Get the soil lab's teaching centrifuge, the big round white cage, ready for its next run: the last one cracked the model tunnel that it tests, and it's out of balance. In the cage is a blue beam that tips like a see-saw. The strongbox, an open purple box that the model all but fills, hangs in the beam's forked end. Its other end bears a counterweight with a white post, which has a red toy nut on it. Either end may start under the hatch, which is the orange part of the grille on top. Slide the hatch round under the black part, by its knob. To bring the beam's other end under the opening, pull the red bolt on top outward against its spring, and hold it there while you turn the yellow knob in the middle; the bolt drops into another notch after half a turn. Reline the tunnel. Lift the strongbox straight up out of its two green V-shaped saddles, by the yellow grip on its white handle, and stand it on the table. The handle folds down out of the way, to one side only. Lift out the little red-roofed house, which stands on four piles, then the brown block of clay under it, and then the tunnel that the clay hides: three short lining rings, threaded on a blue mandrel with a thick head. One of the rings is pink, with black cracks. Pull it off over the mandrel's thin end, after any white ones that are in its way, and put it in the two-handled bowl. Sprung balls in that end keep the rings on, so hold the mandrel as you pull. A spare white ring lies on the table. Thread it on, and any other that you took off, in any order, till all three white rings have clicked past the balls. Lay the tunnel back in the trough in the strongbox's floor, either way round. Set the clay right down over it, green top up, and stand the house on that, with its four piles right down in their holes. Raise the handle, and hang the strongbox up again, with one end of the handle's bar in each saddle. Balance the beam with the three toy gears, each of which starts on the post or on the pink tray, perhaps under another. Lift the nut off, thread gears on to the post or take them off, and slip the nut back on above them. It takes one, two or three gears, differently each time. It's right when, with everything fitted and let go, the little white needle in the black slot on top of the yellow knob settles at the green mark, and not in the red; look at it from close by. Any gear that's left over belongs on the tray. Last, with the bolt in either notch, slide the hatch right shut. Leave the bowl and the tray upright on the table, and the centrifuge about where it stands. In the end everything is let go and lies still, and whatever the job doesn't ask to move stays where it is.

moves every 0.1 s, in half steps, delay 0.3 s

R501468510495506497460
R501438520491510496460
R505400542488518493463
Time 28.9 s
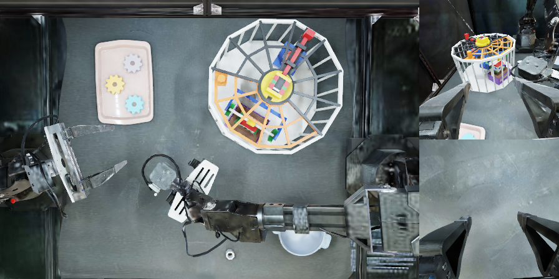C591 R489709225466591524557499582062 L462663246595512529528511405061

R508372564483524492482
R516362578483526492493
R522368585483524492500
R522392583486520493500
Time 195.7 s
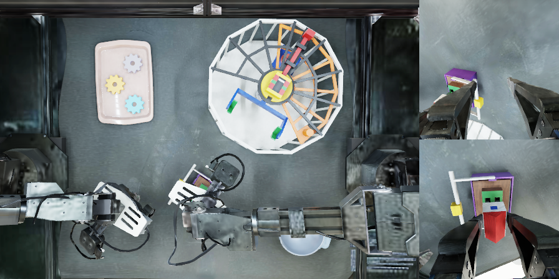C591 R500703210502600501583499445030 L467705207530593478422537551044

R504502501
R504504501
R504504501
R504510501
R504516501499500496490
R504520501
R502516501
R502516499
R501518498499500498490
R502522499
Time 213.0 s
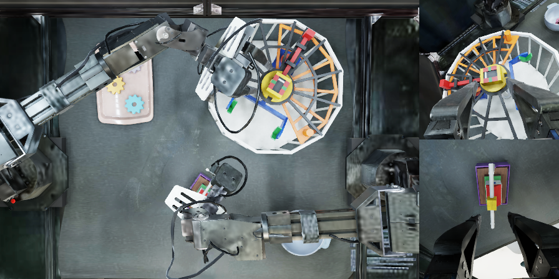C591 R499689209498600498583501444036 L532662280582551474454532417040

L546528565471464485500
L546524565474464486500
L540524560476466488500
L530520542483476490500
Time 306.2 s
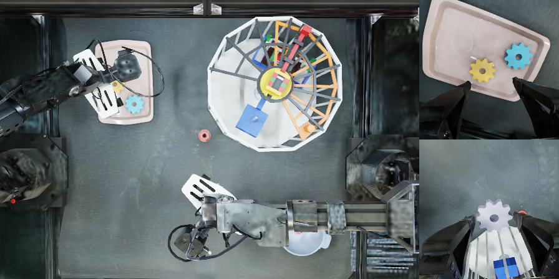C591 R508687218491599494422496562052 L442710281513599508541503409060

R518462545 L493520504
R523472550501500496490 L492516500
R534478557500498494490 L491514496
R543474569502498491490 L491512496
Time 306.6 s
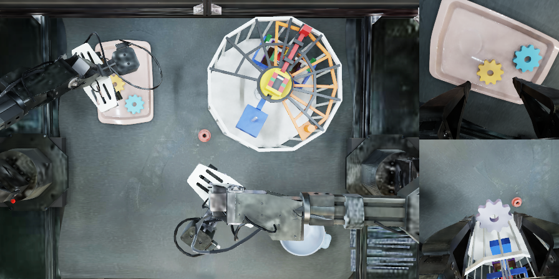C591 R512678225491600495421496561052 L442711283513599509542503409060

R530486552500502494490 L491510498
R531498554500502494490 L491510496
R535502563 L493510498
R544502575500500494490 L498506499
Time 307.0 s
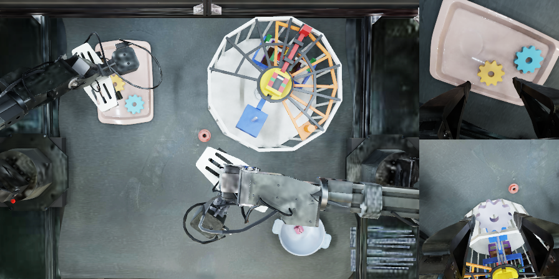C591 R517672234493600496419497559052 L442712283513599509542503409060

R534504559
R532508552
R531512548500500494490
R532512552
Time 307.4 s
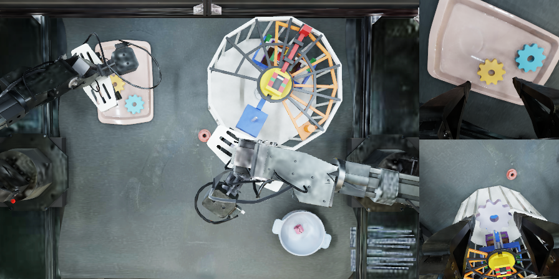C591 R522670244493600497419496558052 L441713283512599509543502410060

R529512548
R525514539498502494490
R523516531498500494490
R517520525498500494490
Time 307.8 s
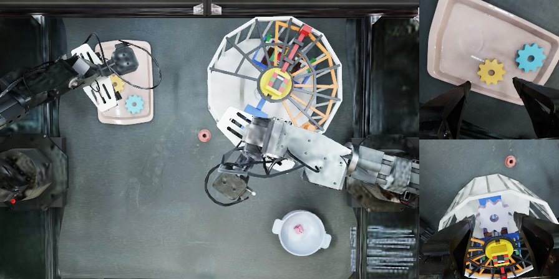C591 R526669252493600497418496558052 L441713283512599508543502410060

R513524519498502492490
R513526517498502492490
R513528517498502492490
R511530518496502493490
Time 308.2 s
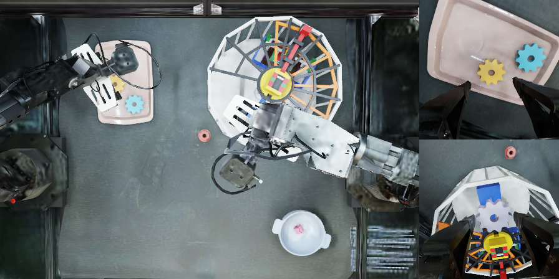C591 R528669256494600498418496557052 L441713283512599508543502410060

R510530516496502493490
R507528513496502493490
R506526507498502492490
R505526505498500492490
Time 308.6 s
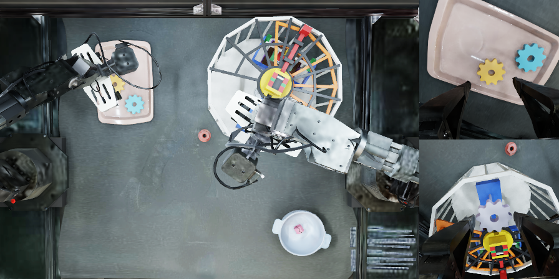C591 R529670258494600498418497557052 L441713283512599508543502410060

R505524505496500493490
R505524505496502493490
R505524505496502493490
R503522503496502493490
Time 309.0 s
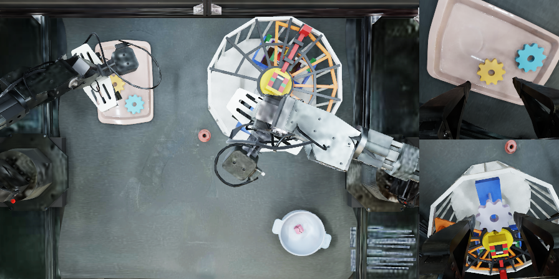C591 R530670259495600498418497557052 L441713283512599508543502410060

R503516503
R502508501
hold
hold
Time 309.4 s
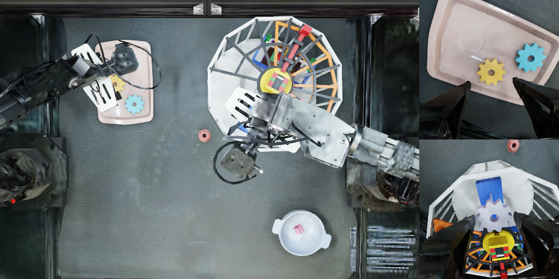C591 R530673259497600497418500558052 L441713283512599508543502410060

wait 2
R505526505 L498530499495500503500
R511552510 L499556498491500506500
R507560511 L499560498491500506500
R503560505 L500546500495500503500
R500554500 L501524502
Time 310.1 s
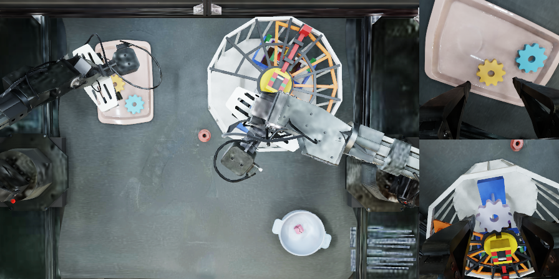C591 R531676260499600496418501558052 L441716283511599507543501410060

R497544497 L501510502
R497528497 L498504501
R500526500
R501526502
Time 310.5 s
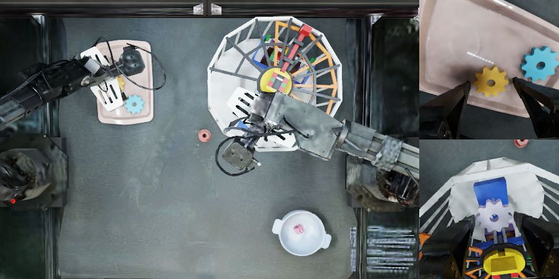C591 R532686260498600495419501558052 L441723283509600504543500410060

R503526503
R503522505
R503516505
R502516506
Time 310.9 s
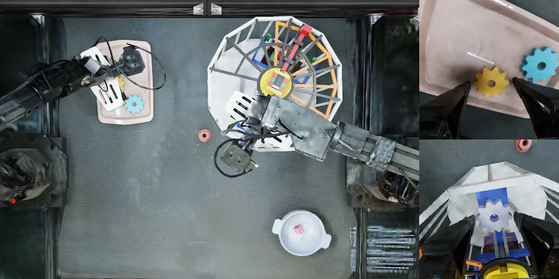C591 R531690259497600495419501558052 L441723283509600504543499410060

R500516506502500501490
R499518504
R497512505
R497506503
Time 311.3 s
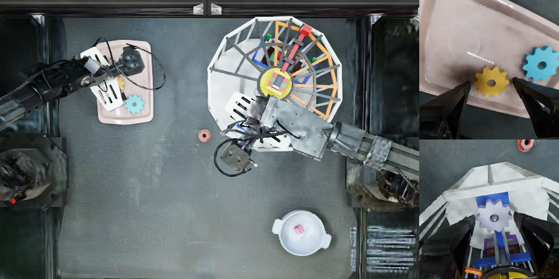C591 R531693259497600495419501558052 L440723283509600504543499410060

hold
hold
hold
hold
